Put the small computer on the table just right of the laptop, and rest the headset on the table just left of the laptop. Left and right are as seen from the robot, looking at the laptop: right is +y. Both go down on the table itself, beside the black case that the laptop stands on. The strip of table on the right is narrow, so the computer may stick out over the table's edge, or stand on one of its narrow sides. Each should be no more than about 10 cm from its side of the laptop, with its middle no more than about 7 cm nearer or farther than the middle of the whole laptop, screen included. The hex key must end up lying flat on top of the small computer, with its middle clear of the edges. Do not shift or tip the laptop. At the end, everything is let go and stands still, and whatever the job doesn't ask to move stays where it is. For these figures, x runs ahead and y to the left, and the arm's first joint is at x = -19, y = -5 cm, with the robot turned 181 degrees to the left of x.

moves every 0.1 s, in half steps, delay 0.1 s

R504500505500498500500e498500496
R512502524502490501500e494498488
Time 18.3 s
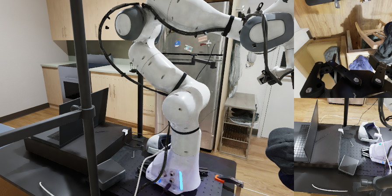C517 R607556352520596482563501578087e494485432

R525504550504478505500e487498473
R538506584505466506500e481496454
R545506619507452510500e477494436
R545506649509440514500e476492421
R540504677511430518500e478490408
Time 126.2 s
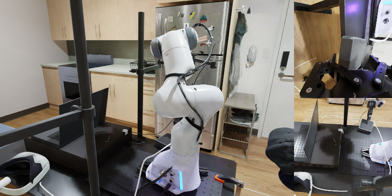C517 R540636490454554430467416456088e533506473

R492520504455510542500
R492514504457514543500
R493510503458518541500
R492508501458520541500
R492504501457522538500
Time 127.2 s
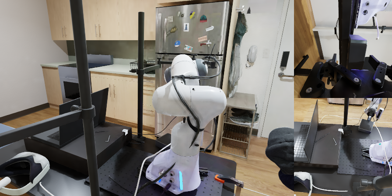C517 R538640488431508428494400495088e549538485

R497488510496502505500
R498490506496502505500
R498490503495502506500
R498490503495502506500
R498490503495502506500
R498492503495502506500
R498492503495502506500
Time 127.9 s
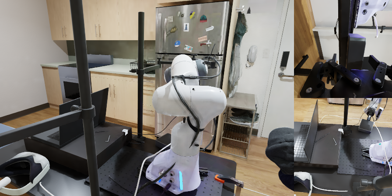C517 R537640489432508427494400495088e549538485

R499494504496502505500
R500496503
R500496503
R500496503
R500496503
R500496503
R502496501
hold
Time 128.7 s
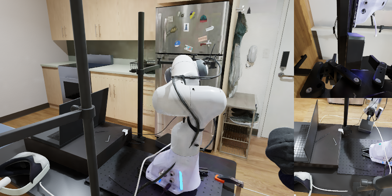C517 R537639489431505428496400496088e550539484

hold
hold
hold
hold
hold
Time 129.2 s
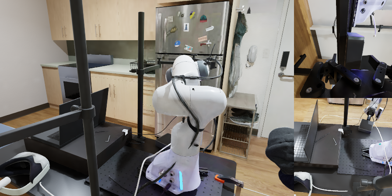C517 R537639490430505428497400497088e551539484

hold
hold
R501500498500498500460
R501500498500498500460
R501500498500498500460
R501500498500498500460
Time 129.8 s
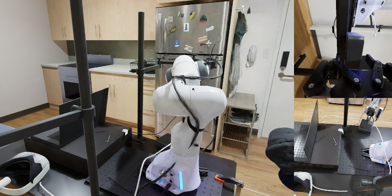C517 R537639490430505428497400497063e551539484

R501502498500498500460
R502502497500498500460
R502500497500498500460
R502500497500500500461
R502500497500500500461
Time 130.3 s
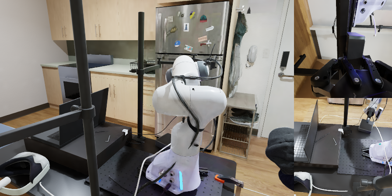C517 R537639490431504428497400497039e551540484

R502500497500500500461
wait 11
R504482488502484494490
R509464477504468488490
R509446467507458483490
R504430464514454481490
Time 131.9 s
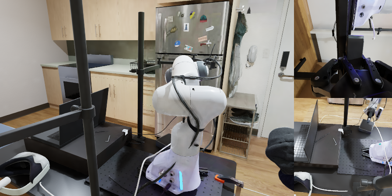C517 R539638487439506421494400497039e548536484

R495412456525464479490
R488398449533474482490
R475388440542488486490
R463380431547496490490
R448382425551500490490
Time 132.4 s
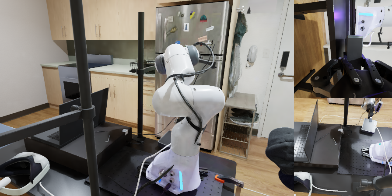C517 R541631483457528414481404479039e536518479

R434386420553502489490
R418394418554502487490
R408402419553502484490
R402406421550504482490
R401410426550506482490
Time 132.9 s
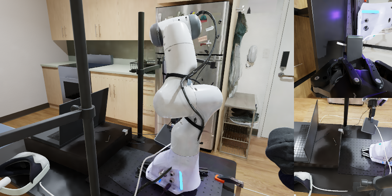C517 R532618474466560427470420448039e531485452

R401412428547510482490
R402412434547512482490
R398410436547516482490
R393408440550518482490
R387406441550520482490
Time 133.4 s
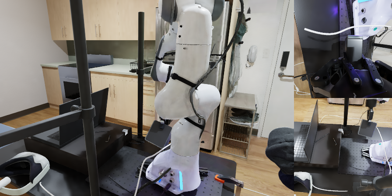C517 R517607465477581446457442431039e540470416

R388406443549522481490
R390406447549524481490
R394408452546526481490
R398404463545530483490e558570315
R401402470541532485490e542570343
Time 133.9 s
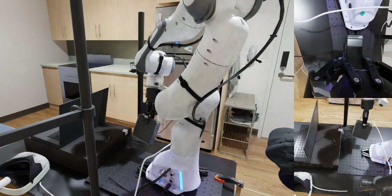C517 R501595457488594467443467425039e550472384

R401392480535538489490
R401384483530540490490
R403366491523544492490
R395348498519548494490e479524450
R416376501512536501490e477514466
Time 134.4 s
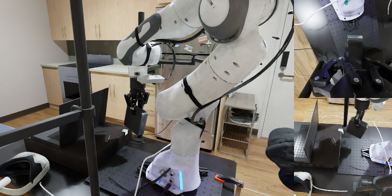C517 R487580454498599490425492434039e553479366

R419370510508540503490
R424366516505544504490
R418348524502552504490
R427376519501538506490
R421370520501538506490
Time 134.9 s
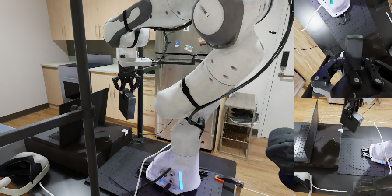C517 R475558457500600498409500458039e547480363

R419366520499542504490
R411348524500550503490
R426374520499536504490
R425370522500538503490
R425364525500542503490
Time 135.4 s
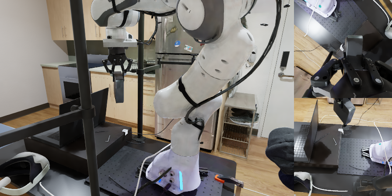C517 R465541460501600500402501482039e539477367

R439388520500534503490
R452414515500520503490
R470444508499508504490
R480460503
R483464500
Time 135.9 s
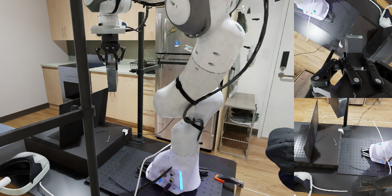C517 R459531463502600500400501496039e535475371

R484464498
R484462498
R484462498
R483460500502502504490e495498506
R479456502501506506490e496494512
R474452508500510507490e496490522
R471450516497516508490e497486535
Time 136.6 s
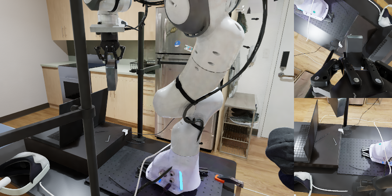C517 R458529463501600500400501499039e534474373

R467446525496522509490e498480550
R461438536495530511490e499476566
R457432545491536513490e498474580
R452430552489540515490e496472594
R449430560488546513490e494474604
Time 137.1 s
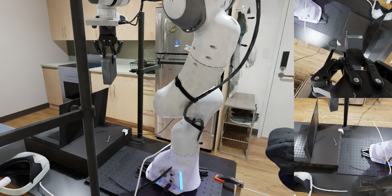C517 R454522470496600499402496518039e534471381

R445432569486550512490e489476613
R442436577485556511490e482480623
R441442585484560508490e476486628
R439448594484564508490e468492633
R438458599484568505490e460500634
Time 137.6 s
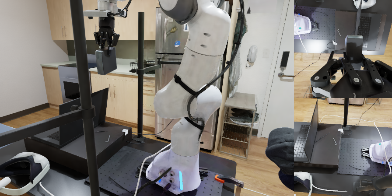C517 R449514482491599496413494549039e532468396

R438466603483572503490e452508634
R438476606484574501490e445516630
R437486607486574499490e437524627
R435496606487574498490e432532624
R436506602489574495490e427540618
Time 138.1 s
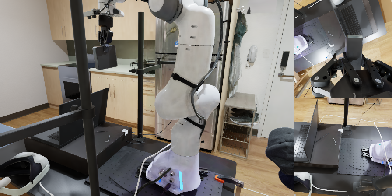C517 R442513504488599493449500586039e524470418

R435512596490574493490e423548610
R435518589491572491490e422552601
R436522582494568491490e420558593
R436524575497564490490e421560581
R437526566500560490490e424562571
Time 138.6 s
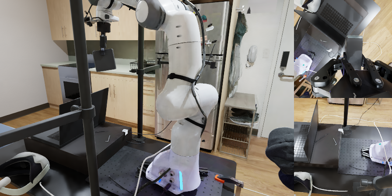C517 R435520522492600494494506600039e513477435

R441526558503556490490e428562562
R443524548504552491490e432560552
R446520537506546492490e438556544
R450514528506538492490e445550534
R456508520506530495490e453544528
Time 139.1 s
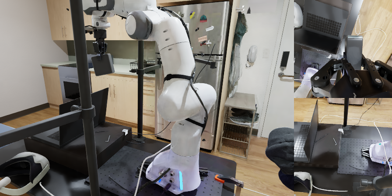C517 R430527532498600497525503597039e504485444

R462502512505524496490e460538521
R466496505504516498490e469528512
R472490497503508500490e477520508
R476486492
R477484491
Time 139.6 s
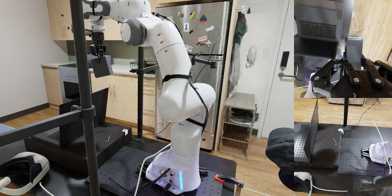C517 R427530536501600499538500593039e500490447

R479484488
R479486488
R479488488
R479488488
R479488488
R479490488
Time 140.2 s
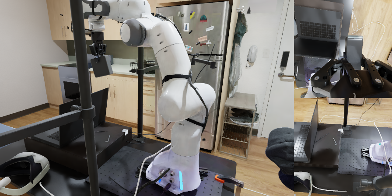C517 R427530536501600500538500592039e499491448

R483492490
R486492492
R487494493
R491496496
R494496495
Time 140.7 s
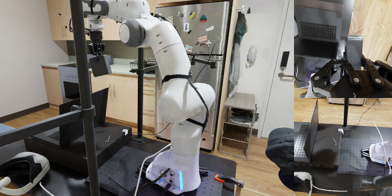C517 R425529535501600500538499593039e498491447

R495498496
R495498496
R488526499
R482556504498504503490
R477582508
R475600511499506504490
R474604508499506504490e516492505
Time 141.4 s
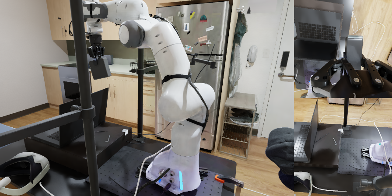C517 R424535536502600500539499592039e498492448

R476602505499506504490e520492507
R480598503499504504490
R482594504499504504490
R483594503500504503490
R483594500
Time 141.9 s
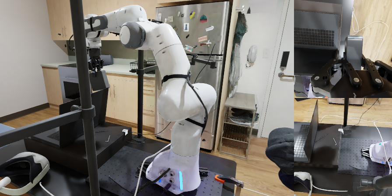C517 R420556540502600499543500590039e497495451

R481596499502504504490
R484596498
R486596495e512500511
R490596493e513502512
R491594491500502503490
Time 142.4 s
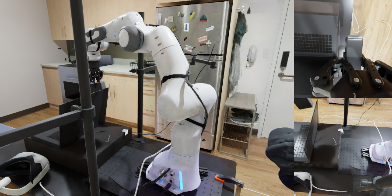C517 R417575542502600500545500589039e496498453

R494594488
R495594486
R495594484
R496596482
R499594482
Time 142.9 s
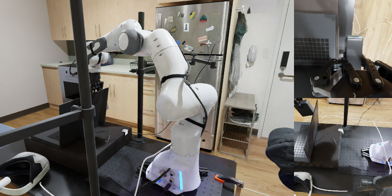C517 R416594542501600499546500589039e495502456

R499588482
R500564483
R500552483
R499542484
R499536484
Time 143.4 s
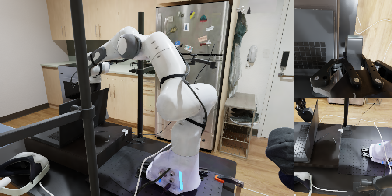C517 R416607542501600499546500589039e493506459

R500532483
R500528483
R500524483
R502520484
R502518484
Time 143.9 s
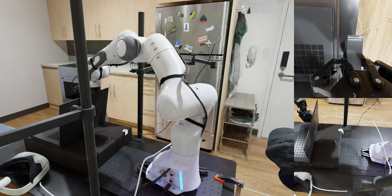C517 R415613542501600499546500589039e493508460

R502518484
R502518484
R502512484
R502506484
R502500484
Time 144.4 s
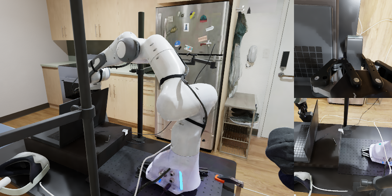C517 R415617542501600499546500589039e492509460

R502498484
R503496482
R506496482
R509494484
R508494489
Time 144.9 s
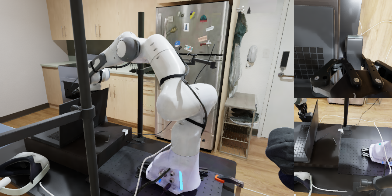C517 R415617541500600500546500589039e492509460

R507496493
R506498495
R505500496
R504500498
hold
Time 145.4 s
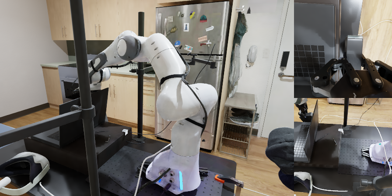C517 R415617540500600500546500589039e493508460

R501504498
R501510498
R501512498
R501516498
R500520500
R500518500
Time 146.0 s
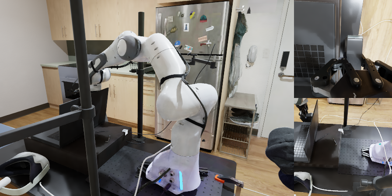C517 R416618539500600500546500589039e493508460

R499522502
R498524503
R496524505
R498526506
R497530508
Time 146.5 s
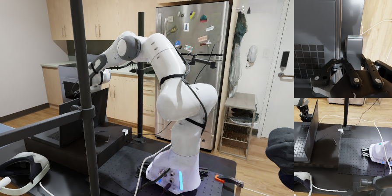C517 R416620539500600500546500589039e493508460

R500500500
hold
hold
hold
R500504500
R500508500
R500510500
R499514502
R499518502
R499520502
R500524503
R500528503
R499530504
R499534504
R499538504
R499540504
R499544504
R498548506
R498548506
R498548506
R498548506
R498548506
R500500500
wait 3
R504504498
R508512496
R511518495500500497490
R513524492
R516530492498500496490
R520534490496500495490
R524536488497500493490
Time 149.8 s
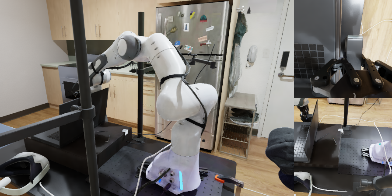C517 R417620539500600500546500589039e493507460

R525536486496500492490
R528538486496500492490
R528536486496500492490
R529536484496500492490
R529534484494500491490
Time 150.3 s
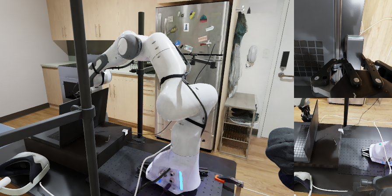C517 R419621538502600499546500589039e494506459

R526532484494500491490
R526532484494500491490
R526534484496500492490
R525532486496500492490
R519530487496500492490
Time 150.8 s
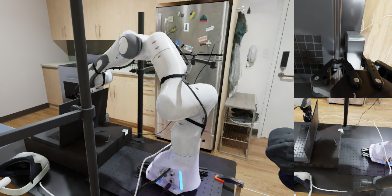C517 R422622536504600498545500589039e494506459

R519528487496500492490
R519528487496500492490
R519528487496500492490
R500500500500500500490
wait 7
R500500500500500500517
R500500500500500500517
R500500500500500500517
R501502498498500499510
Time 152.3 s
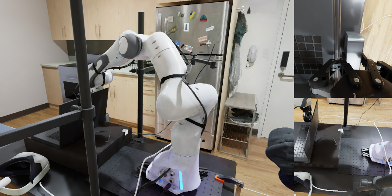C517 R422622537504600499545500589051e494505459

R502504494
R502506494
R502506494
R502506494
R502506494
R502506494
R502506494
R501460496
R500412497
R500368497498496499500
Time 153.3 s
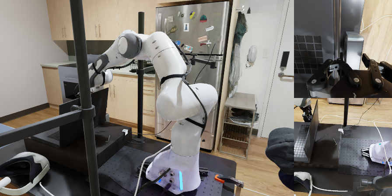C517 R422619536504600498546500589056e495503458

R498338496
R501330488499488502500
R504336481499484502500
R508344471498478503500
R515350466498474503500
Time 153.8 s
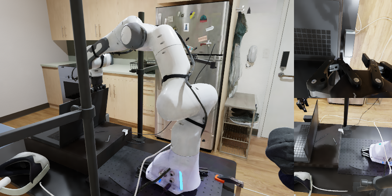C517 R422589535504600499541499591056e500493451

R518352461499470504500
R526354457499466504500
R539366442499460504500
R553378427500456503500
R564414418502454501460
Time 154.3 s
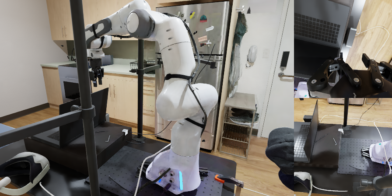C517 R425562527501600501521499598056e507483441

R572446414503456500460
R573472417503460500460
R573496420504462498460
R572510424507464500468
R574518422507464500478
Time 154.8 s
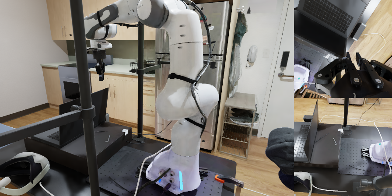C517 R435555513501600501496499600012e517473426

R574522422509464501489
R575522421509462501500
R575520424510462503500
R558514443509472501500
R558512443509472501500
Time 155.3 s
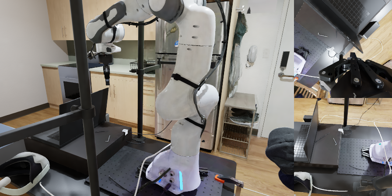C517 R447559499501600503475497597000e527469411

R558514443509470501500
R563516437510466503500e545500397
R550512452510474503500e533502413
R552510449512474501500
R556510447512470501500
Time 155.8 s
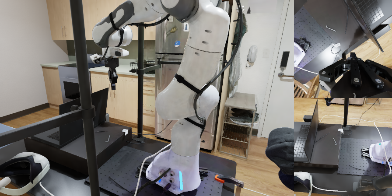C517 R455562489500600505461495592000e534468399

R562514439512466501500
R548510454512474501500
R549508449512472501500
R552508446512470501500
R554510443512466501500e550536400
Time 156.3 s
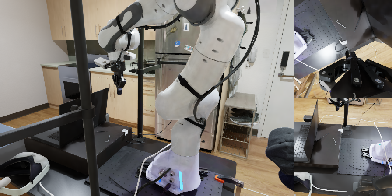C517 R465566479499600508447493584000e542470386

R546506454510472503500e539534409
R541504461510476503500
R538502468512478501500
R533502475513480499500
R526502477510482500500
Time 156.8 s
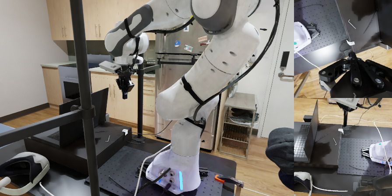C517 R473568469497600509435492575000e549475373

R521500481510484500500e512532442
R515498486509486501500e504530446
R514496491510488500500
R518494496510490497500
R518494499510490497500
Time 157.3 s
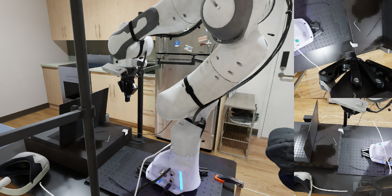C517 R476570464495599510429489569000e554480366

R518494499508490499500
R513494499507492497500e488522462
R508492503507494497500e485516467
R507490507507496497500
R507490510505498496500
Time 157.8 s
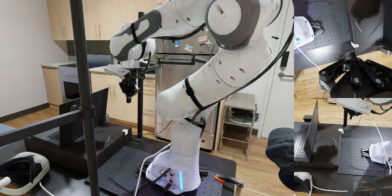C517 R478570462494599511427488567000e555482362

R507490510505498496500
R505490511505498496500
R505490511505498496500
R505490511505498496500
R505490511505498496500
R505490511505498496500
R504492508504498495500
